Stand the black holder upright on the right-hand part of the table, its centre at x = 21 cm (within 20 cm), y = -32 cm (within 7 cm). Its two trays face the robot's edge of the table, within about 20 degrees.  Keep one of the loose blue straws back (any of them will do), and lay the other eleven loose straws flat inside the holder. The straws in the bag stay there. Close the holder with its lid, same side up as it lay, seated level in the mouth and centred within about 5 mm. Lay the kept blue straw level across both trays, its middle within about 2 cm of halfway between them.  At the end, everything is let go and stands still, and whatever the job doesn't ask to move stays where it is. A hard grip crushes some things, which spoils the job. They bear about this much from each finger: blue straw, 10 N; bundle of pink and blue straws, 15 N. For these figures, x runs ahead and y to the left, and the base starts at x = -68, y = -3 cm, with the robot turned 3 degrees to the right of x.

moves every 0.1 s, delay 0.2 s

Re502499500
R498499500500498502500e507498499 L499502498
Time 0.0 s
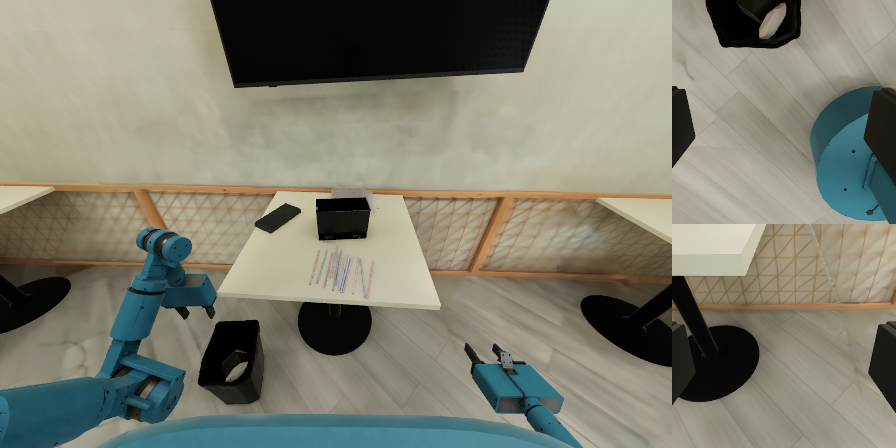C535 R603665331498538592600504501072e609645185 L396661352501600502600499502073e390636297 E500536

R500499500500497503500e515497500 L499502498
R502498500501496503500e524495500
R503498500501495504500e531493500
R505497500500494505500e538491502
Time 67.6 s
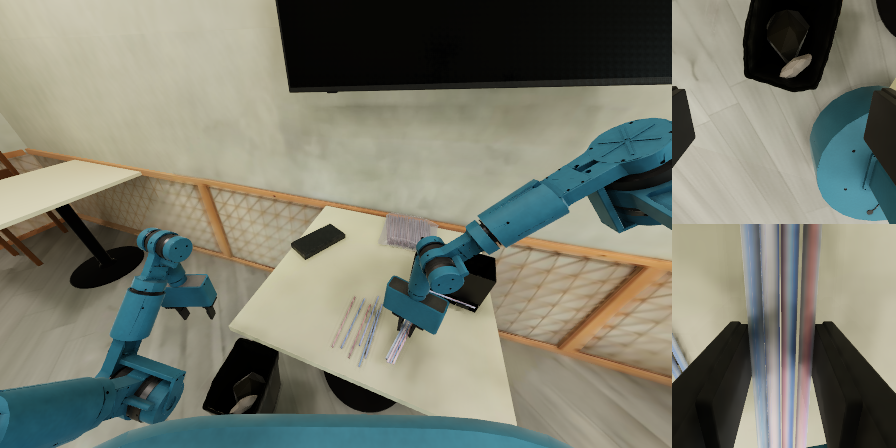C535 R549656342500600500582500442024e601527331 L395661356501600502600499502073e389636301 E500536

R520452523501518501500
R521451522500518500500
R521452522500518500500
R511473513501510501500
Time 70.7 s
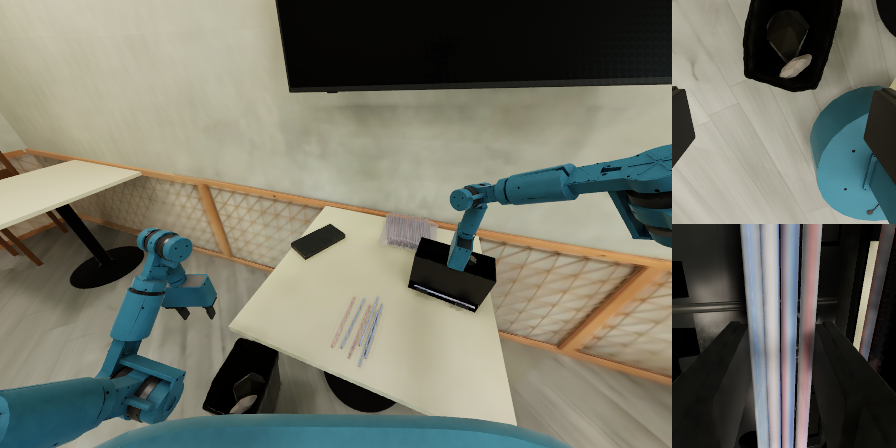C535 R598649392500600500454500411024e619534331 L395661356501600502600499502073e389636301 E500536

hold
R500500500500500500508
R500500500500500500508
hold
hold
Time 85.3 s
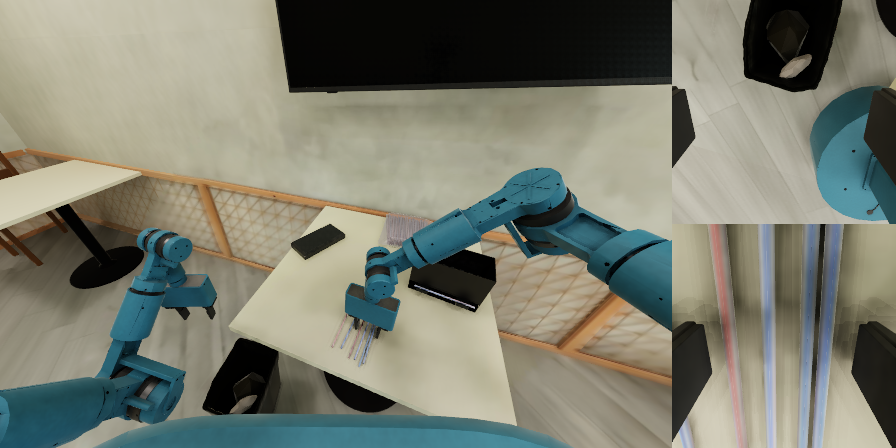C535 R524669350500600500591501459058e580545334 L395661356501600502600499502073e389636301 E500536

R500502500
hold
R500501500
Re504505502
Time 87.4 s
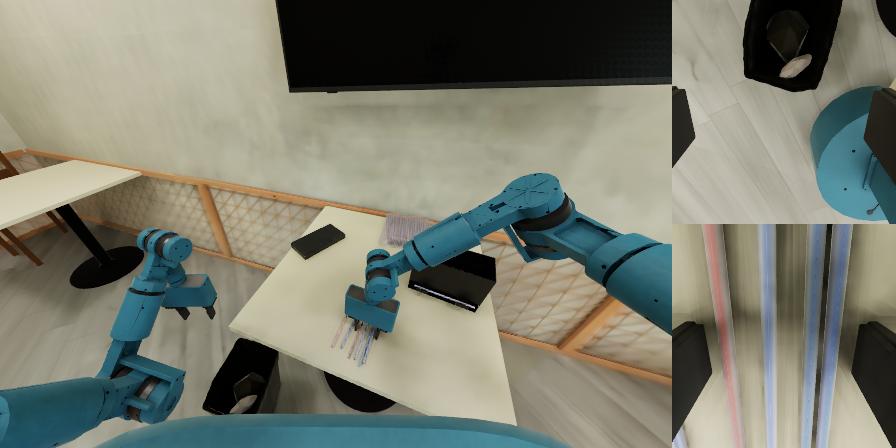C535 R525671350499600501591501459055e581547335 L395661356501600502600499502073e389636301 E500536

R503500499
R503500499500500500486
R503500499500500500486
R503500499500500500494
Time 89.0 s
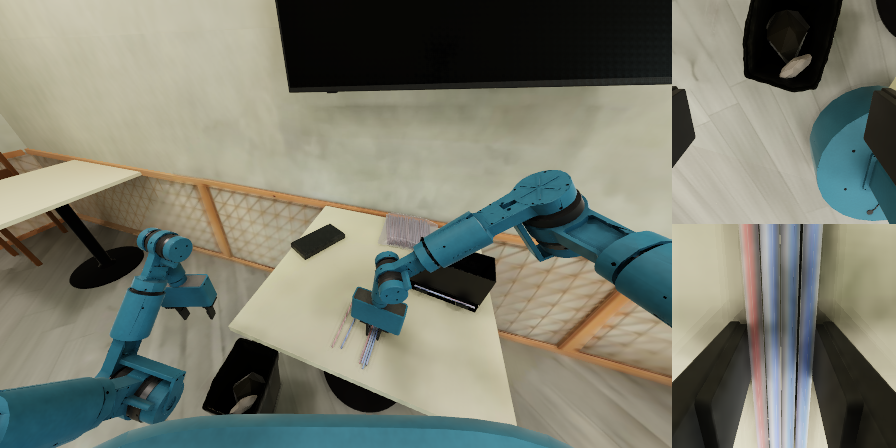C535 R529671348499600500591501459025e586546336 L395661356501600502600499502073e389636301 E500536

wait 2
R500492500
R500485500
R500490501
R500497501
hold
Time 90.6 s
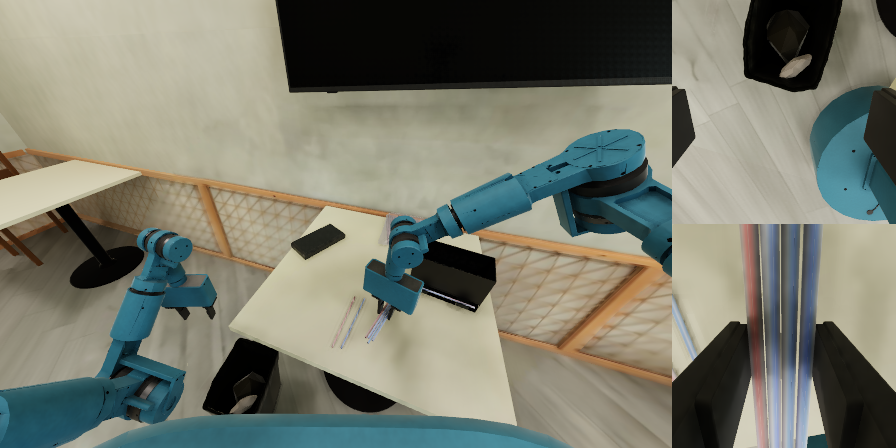C535 R536650352500600500581500442025e594530332 L395661356501600502600499502073e389636301 E500536

R521449516501518500500
R521449515501518500500
R512471509501510500500
R502494503
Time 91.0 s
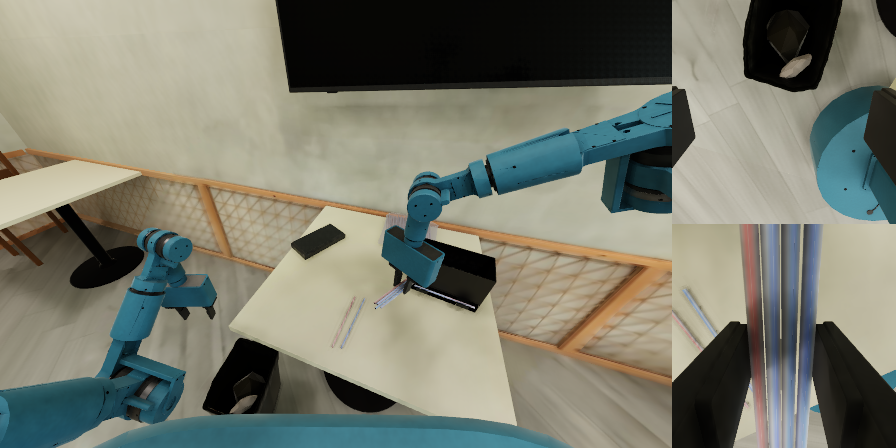C535 R547625358500600500559500420025e604516326 L395661356501600502600499502073e389636301 E500536

hold
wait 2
R508501510500507500500e505503501
R532503533500525501500e514508503
R561506554499542501500e524514504
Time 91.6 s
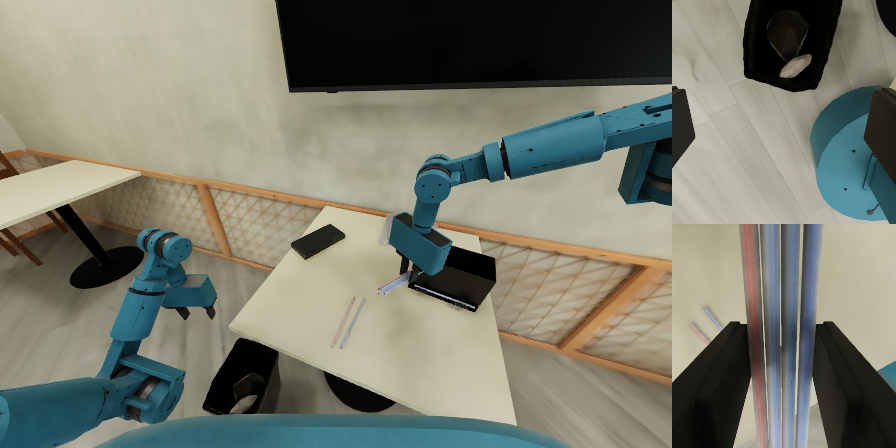C535 R549620361500600501553501415025e608513324 L395661356501600502600499502073e389636301 E500536

R586508562499553500500e530519505
R595509556500555499500e531520503
R587507540500546499500e527517502
R557505521500528500500e518510500
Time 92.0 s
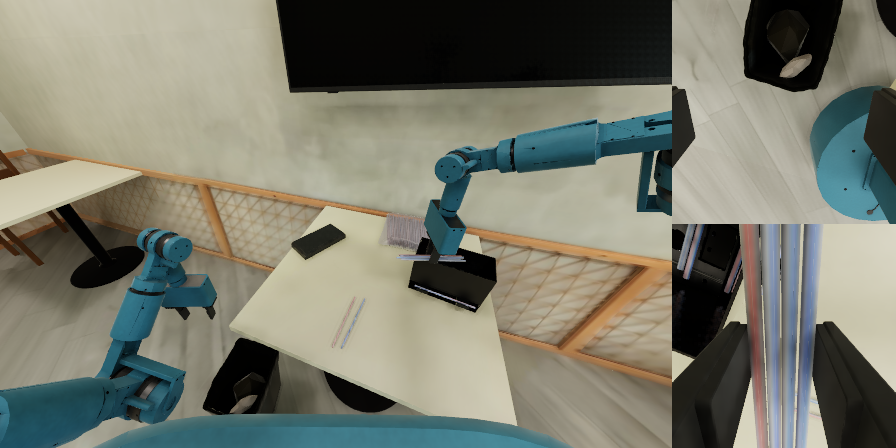C535 R577622384500600500488500401025e616519326 L395661356501600502600499502073e389636301 E500536

R522502507500510500500e507504500
R504500501
hold
hold
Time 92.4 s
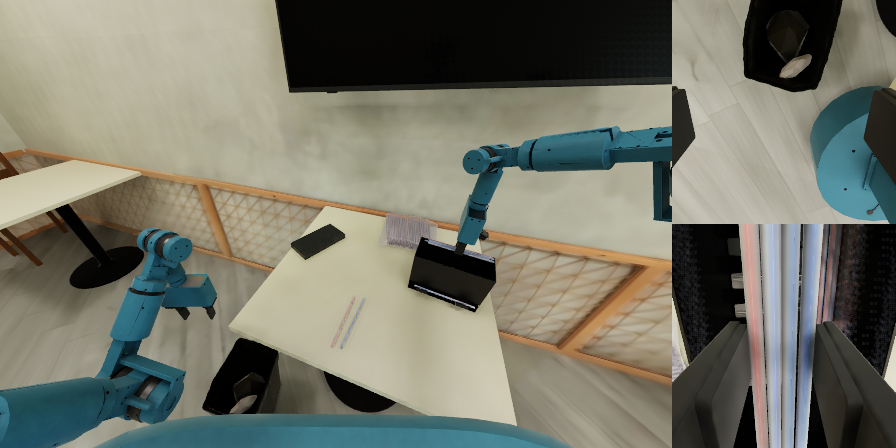C535 R598624392500600500454500411025e624524327 L395661356501600502600499502073e389636301 E500536

hold
R499526501e499513506
R499574500e498538515
R499581495e498543515
R500540493e499521507
R500508497
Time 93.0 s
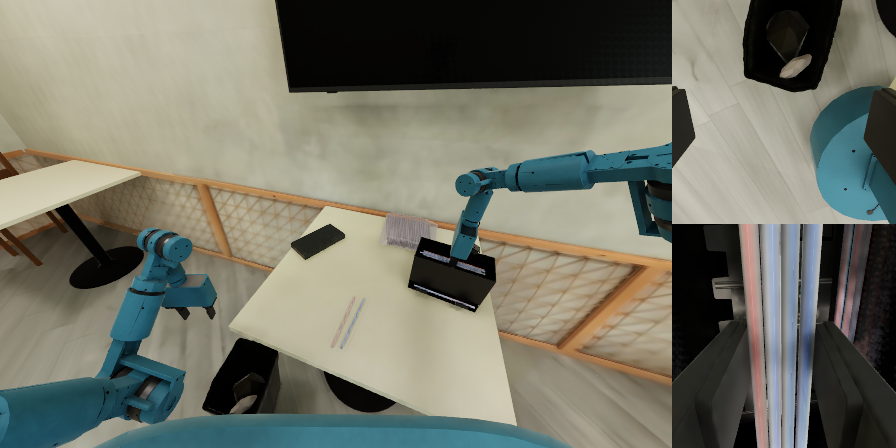C535 R598639393500600501454501411025e623531329 L395661356501600502600499502073e389636301 E500536

hold
hold
hold
R500500500500500500508
R500500500500500500508
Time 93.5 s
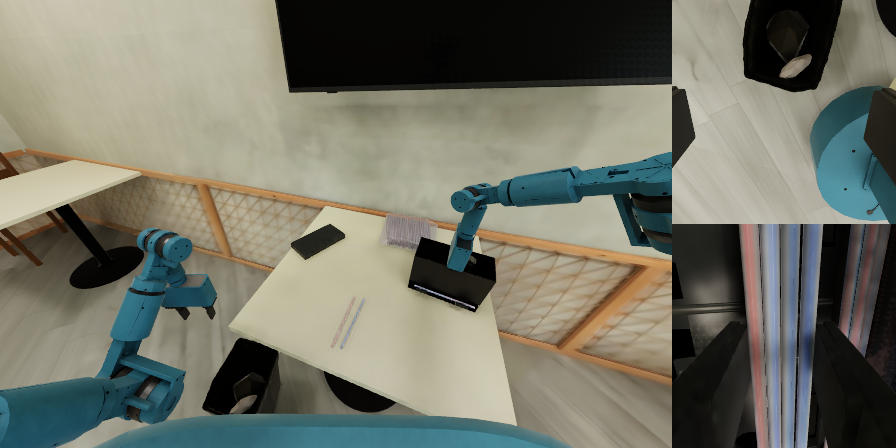C535 R598649391500600500454500411025e623536331 L395661356501600502600499502073e389636301 E500536

hold
hold
hold
hold
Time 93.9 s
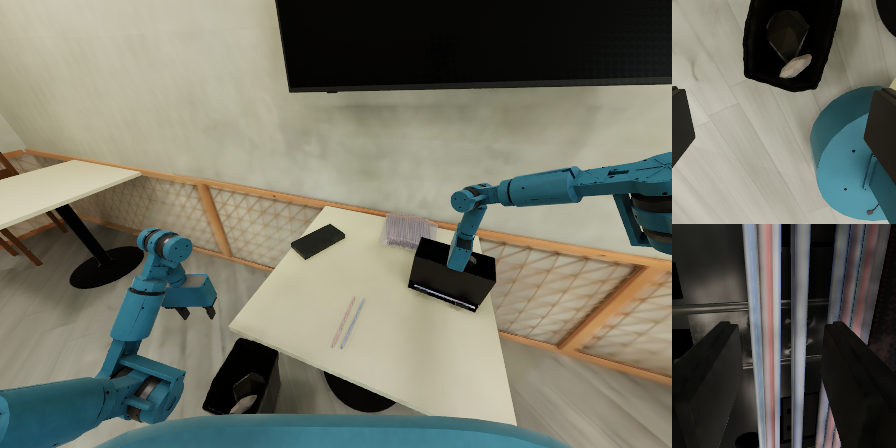C535 R598649391500600500454500411032e623536331 L395661356501600502600499502073e389636301 E500536

R498477499500495500500
R496455499500489500500
R492449499501488501500
R488450497501488500500
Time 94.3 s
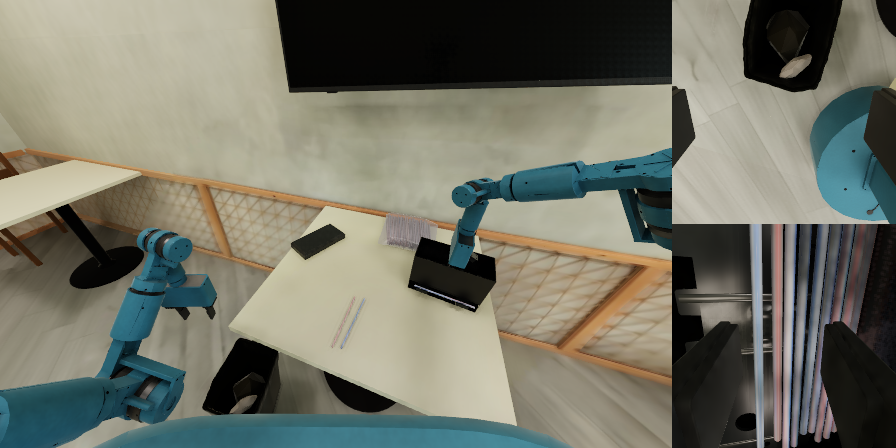C535 R597643391501600500459500409032e623533330 L395661356501600502600499502073e389636301 E500536

R479454494501488500508
R469459490500488500508
R467461489500488500509
R467461489501488500507
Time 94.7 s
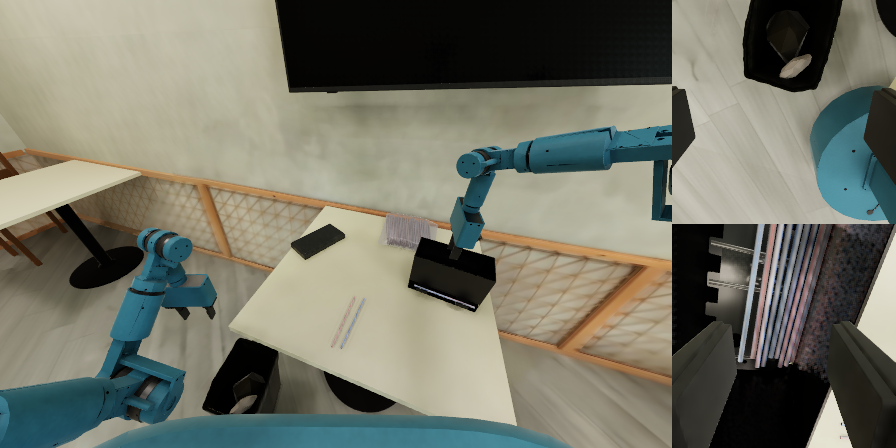C535 R590622388501600500477500403038e622521326 L395661356501600502600499502073e389636301 E500536

R467461489500488500508
R467461489500488501506
R481478494501493501500e486485493
R495495499e491492496
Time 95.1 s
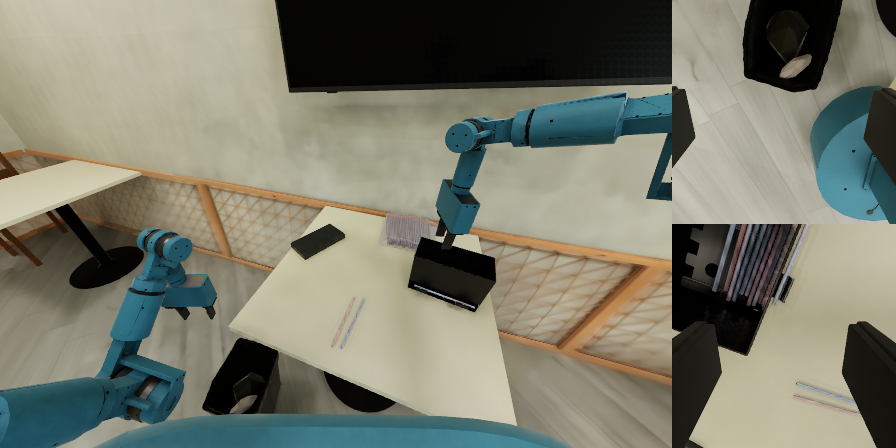C535 R576606383500600500495500400051e616513323 L395661356501600502600499502073e389636301 E500536

hold
hold
hold
R494509501500496499500e493506505
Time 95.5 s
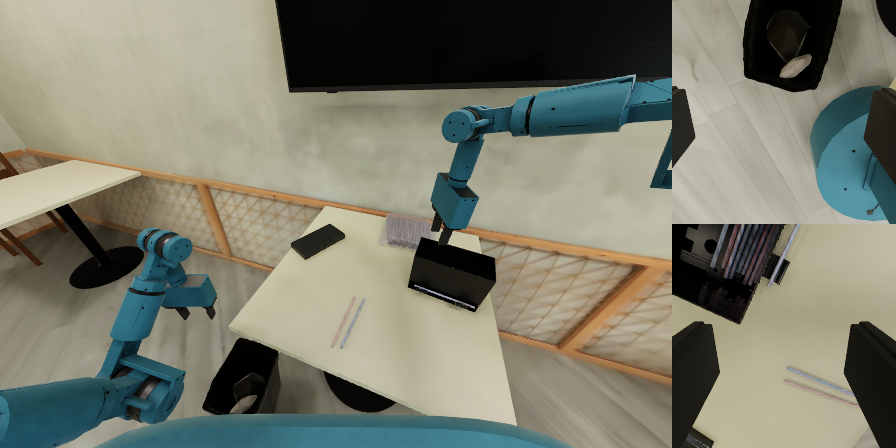C535 R573602382500600500499500400052e613509321 L395661356501600502600499502073e389636301 E500536

R477535503499485496500e477521516
R454568500499471494500e459540526
R432592490498460495500e447556529
R416602475497454497500e439566525
R406600459497453501500e439569516
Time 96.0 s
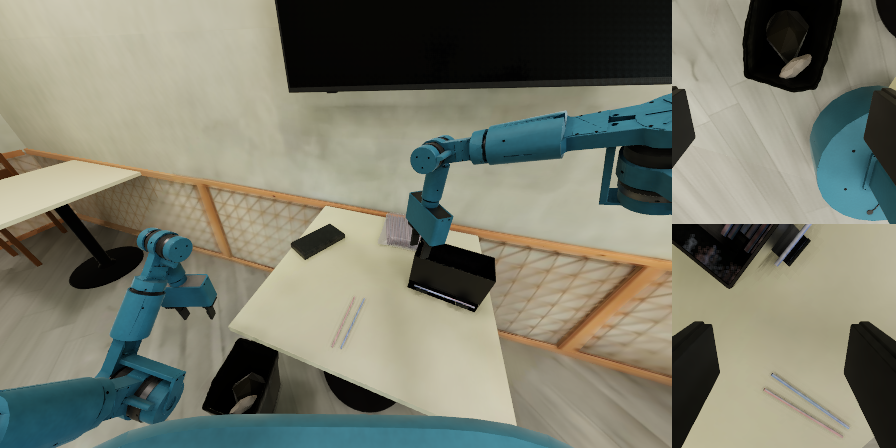C535 R558622383506600502532500405052e601521328 L395661356501600502600499502073e389636301 E500536

R407586448496456504500e444563506
R423564448497465505500e455550499
R452537464498479504500e473530497
R482513484499492501500e489512498
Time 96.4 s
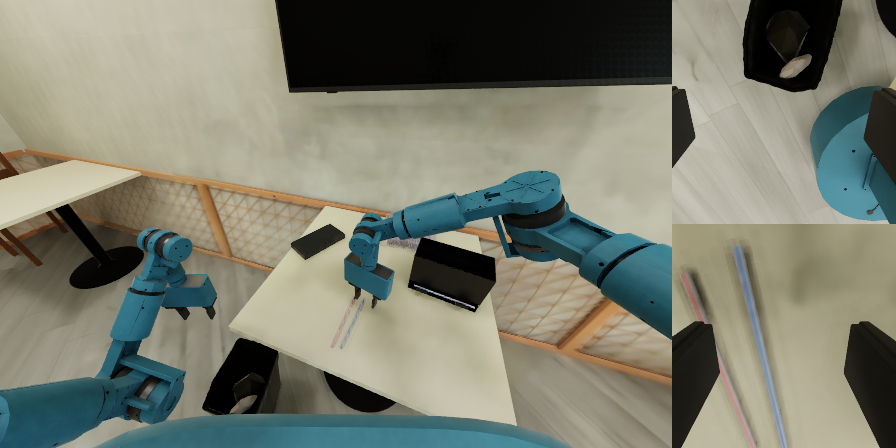C535 R520661366502600501585499447052e577547334 L395661356501600502600499502073e389636301 E500536

R497502497
hold
hold
hold
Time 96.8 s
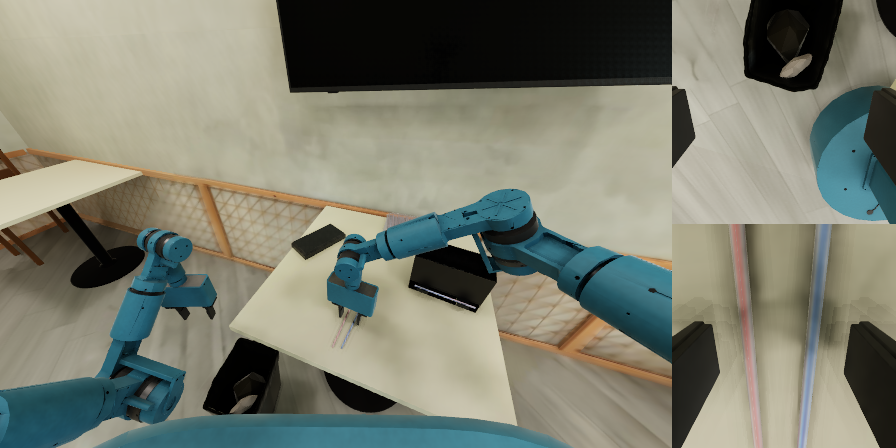C535 R511667359500600501591500459052e571553334 L395661356501600502600499502073e389636301 E500536

R500501500
R500502500
R500503500
R500503500500501500500
R500501500
R500501500
R499502500
R499502500
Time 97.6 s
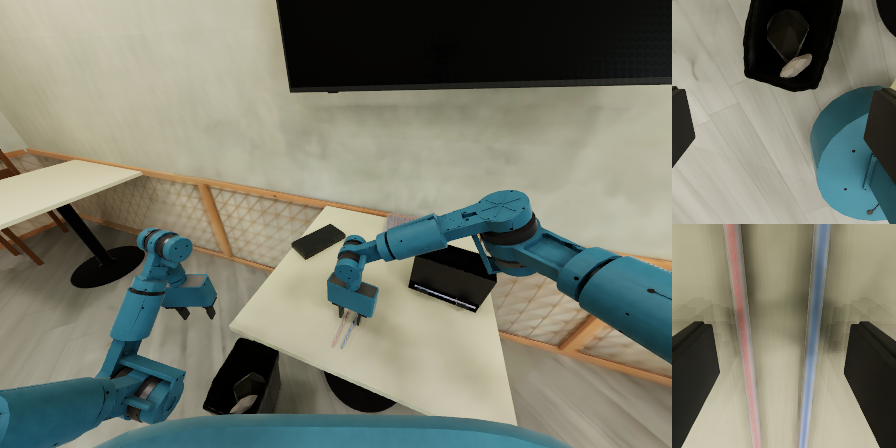C535 R512668359500600501591500458052e571554334 L395661356501600502600499502073e389636301 E500536

R500502500
hold
R500501500
R500502500
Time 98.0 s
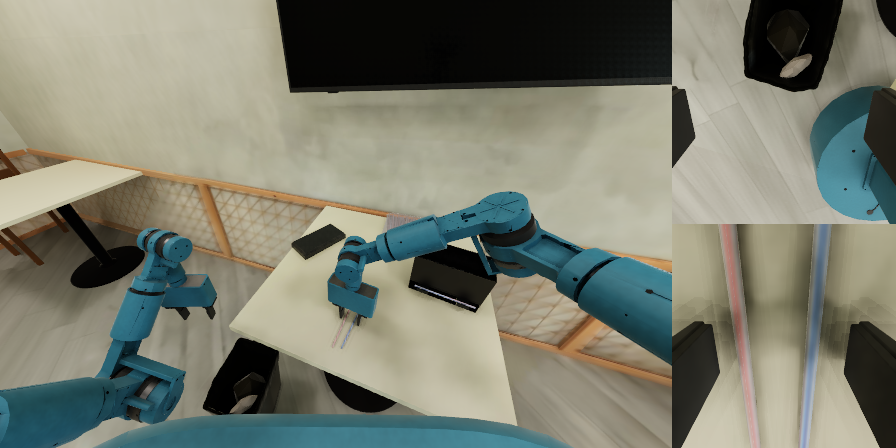C535 R512669359500600501591500458052e571555334 L395661356501600502600499502073e389636301 E500536

R500503500
R500502500
Re503505501
R500501500e503505501
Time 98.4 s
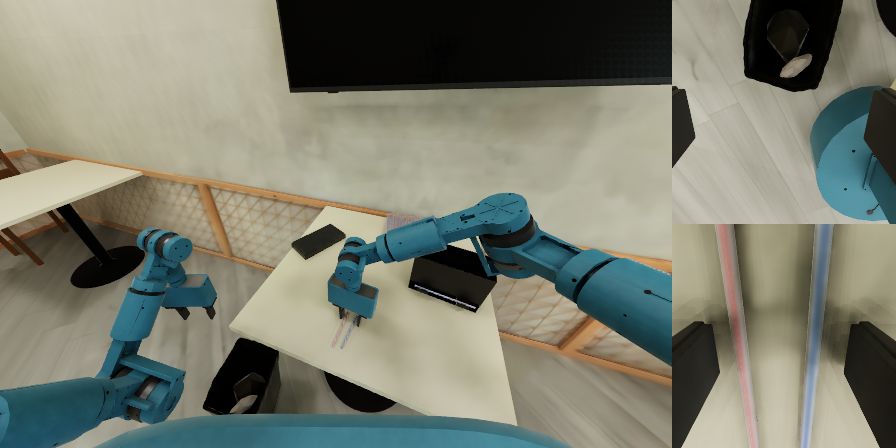C535 R512670360500600501590500457052e571555334 L395661356501600502600499502073e389636301 E500536

hold
R500501499
hold
R500501500
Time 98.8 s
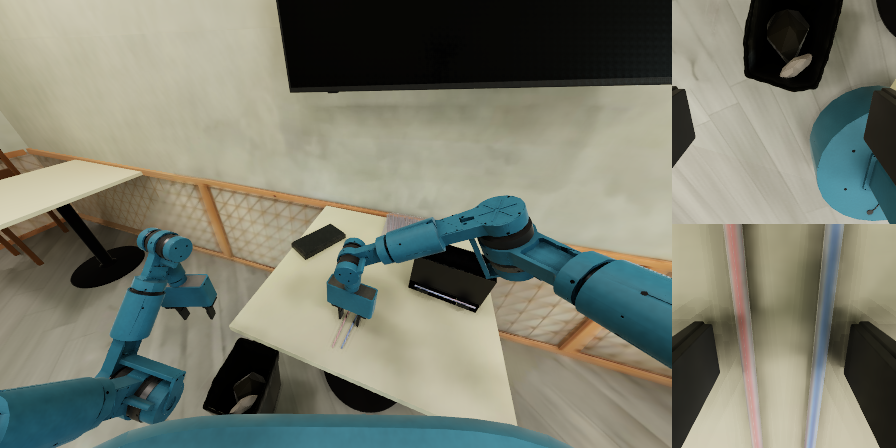C535 R511670359500600501591500458052e571557334 L395661356501600502600499502073e389636301 E500536

hold
R500501500
hold
R500501500
R500501500
R500501500
R500501500
hold
hold
R500499500
R501498500
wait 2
R500499500
R500499500500500500465
R500500500500500500465
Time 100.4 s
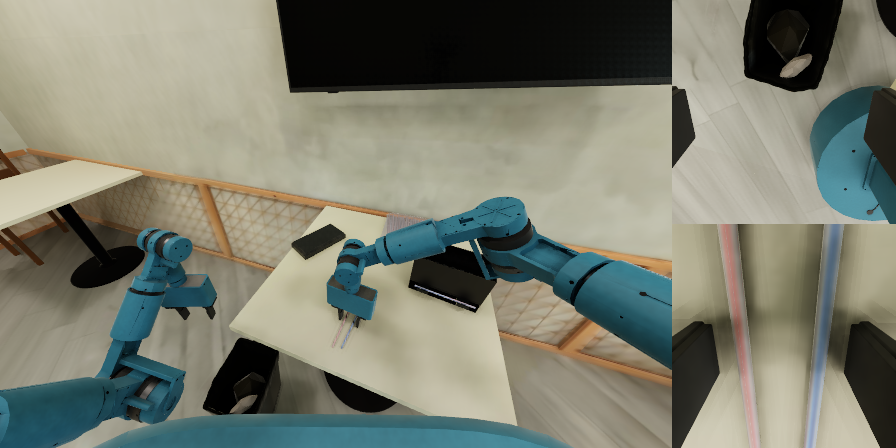C535 R511671359500600501591500458052e571557334 L395661356501600502600499502073e389636301 E500536

R500500500500500500478
R500500500500500500493
hold
hold
